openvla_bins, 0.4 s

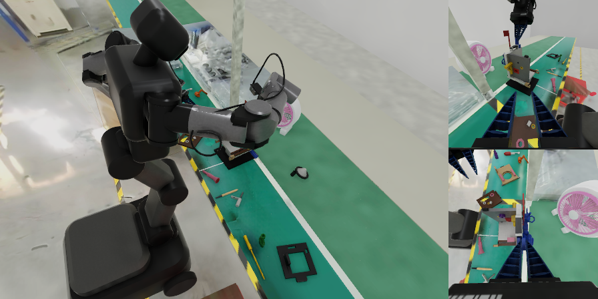R 140 -143 1279, -26 27 93, 87 -36 35, 8. L -148 -198 1400, 84 54 -11, -48 62 -62, 30. Camera 1081, 1 -69 -73

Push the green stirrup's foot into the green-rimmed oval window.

128 137 137 128 128 128 0 128 128 128 128 128 128 77
